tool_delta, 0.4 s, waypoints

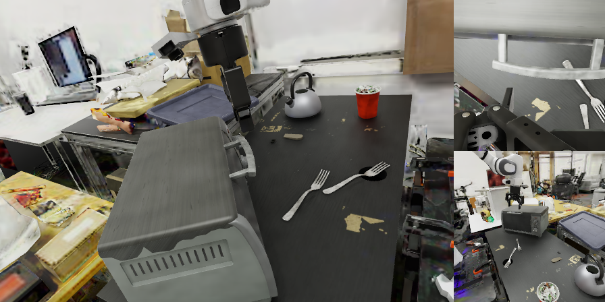R -12 216 473, 8 98 -18, -10 19 98, 89. Camera 468, -10 48 87, 98 20 0

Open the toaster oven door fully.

R520479504507500504500
